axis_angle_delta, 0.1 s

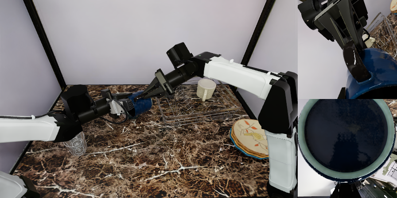R 280 25 294, -35 88 -33, -72 -48 -50, 13. L 300 86 274, 59 -81 -2, -38 -25 -89, 9. Camera -179 20 667, 76 -1 -65, -1 -100 0

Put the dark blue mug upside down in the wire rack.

right position: 0.0 0.0 -0.2; rotation: -0.87 -0.44 -0.24 0.5; gripper: 0.0
left position: -0.1 0.0 0.2; rotation: -0.34 -0.63 -0.70 0.7; gripper: 3.2
